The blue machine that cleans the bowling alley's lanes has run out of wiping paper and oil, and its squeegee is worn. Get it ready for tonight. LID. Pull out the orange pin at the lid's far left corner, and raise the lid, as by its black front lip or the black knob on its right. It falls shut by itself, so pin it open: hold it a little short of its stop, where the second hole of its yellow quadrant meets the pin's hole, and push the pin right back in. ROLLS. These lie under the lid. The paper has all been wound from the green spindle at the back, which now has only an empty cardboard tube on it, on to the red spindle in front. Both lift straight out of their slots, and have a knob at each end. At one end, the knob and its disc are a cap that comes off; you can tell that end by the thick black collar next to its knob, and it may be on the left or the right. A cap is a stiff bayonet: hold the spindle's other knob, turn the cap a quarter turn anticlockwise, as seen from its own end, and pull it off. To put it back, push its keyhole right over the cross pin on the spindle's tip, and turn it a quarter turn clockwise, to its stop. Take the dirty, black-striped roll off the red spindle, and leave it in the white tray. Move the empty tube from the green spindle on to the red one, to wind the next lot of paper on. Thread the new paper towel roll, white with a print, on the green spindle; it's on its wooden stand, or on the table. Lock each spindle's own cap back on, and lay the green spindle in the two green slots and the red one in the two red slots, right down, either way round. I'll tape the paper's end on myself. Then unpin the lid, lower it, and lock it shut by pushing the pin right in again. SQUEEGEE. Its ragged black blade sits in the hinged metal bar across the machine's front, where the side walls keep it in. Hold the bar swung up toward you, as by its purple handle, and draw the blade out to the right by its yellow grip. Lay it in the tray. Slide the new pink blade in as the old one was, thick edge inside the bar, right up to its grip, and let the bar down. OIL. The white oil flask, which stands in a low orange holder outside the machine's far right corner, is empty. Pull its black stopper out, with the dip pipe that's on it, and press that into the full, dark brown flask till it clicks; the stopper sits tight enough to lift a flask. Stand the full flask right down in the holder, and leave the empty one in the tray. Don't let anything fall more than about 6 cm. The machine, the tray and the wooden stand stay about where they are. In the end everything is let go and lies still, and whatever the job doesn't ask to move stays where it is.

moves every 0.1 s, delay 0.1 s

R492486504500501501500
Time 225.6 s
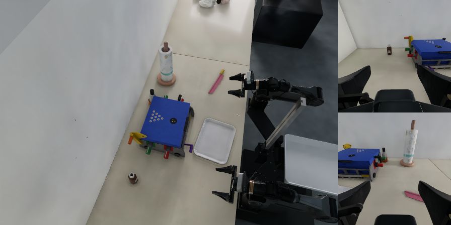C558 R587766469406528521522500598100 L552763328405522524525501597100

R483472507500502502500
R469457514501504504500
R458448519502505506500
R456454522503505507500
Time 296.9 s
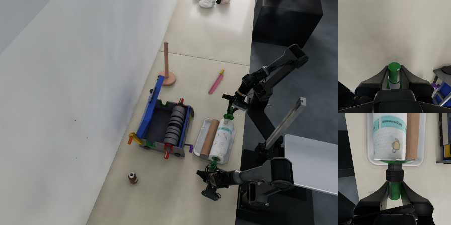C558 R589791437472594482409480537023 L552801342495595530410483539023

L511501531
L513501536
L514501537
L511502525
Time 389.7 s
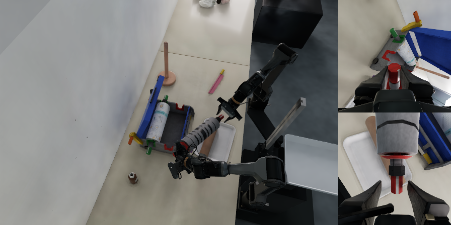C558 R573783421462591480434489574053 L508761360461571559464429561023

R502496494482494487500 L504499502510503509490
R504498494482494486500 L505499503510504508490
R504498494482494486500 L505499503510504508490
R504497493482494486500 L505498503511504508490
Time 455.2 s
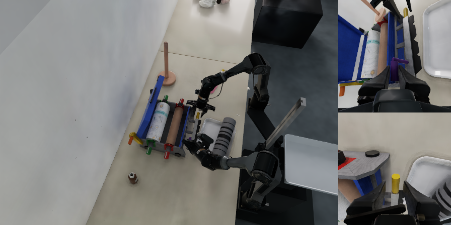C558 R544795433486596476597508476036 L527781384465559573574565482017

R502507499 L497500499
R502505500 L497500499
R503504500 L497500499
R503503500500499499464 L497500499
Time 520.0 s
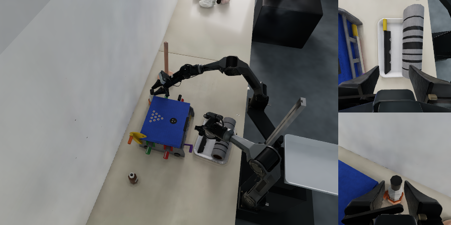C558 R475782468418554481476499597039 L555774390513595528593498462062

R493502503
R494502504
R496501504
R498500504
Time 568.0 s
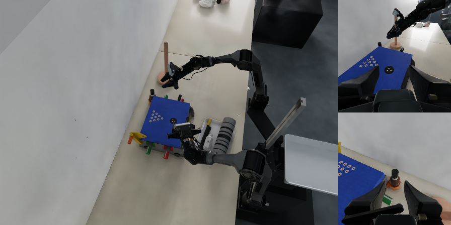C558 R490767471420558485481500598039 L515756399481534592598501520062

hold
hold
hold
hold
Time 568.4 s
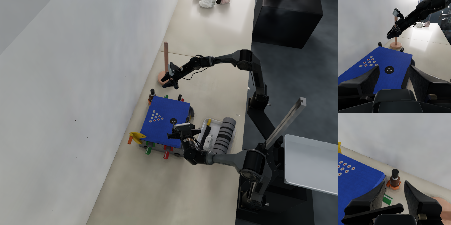C558 R490767471420558485481500598039 L515756399481534592598501520062

hold
hold
hold
hold
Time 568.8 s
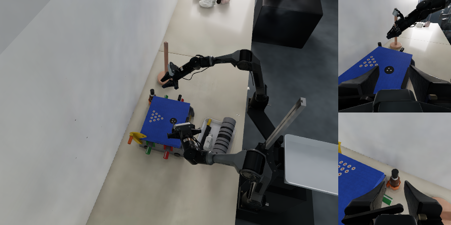C558 R490767471420558485481500598039 L515756399481534592598501520062

done
